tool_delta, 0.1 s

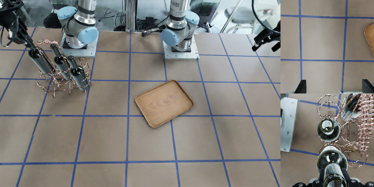R -484 524 552, 11 99 3, 21 1 -98, 31. L 552 455 488, -2 100 3, -100 -2 -5, 88. Camera 820, 5 87 49, 100 -5 0

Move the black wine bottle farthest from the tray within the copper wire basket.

R507508433500500500469 L500500500
